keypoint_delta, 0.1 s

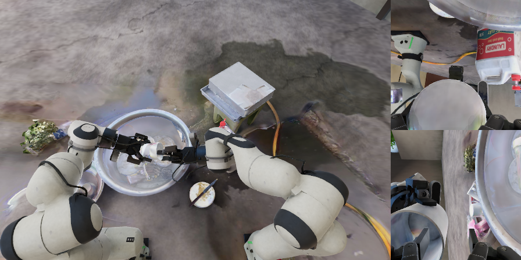R -163 941 469, -98 21 8, 20 98 -2, 54. L -197 915 470, 91 39 -12, 10 9 99, 77. Camera 1282, 0 84 55, 100 0 0

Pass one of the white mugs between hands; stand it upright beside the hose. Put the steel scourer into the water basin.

R500500500501504501500496501 L499501503497496459505503538
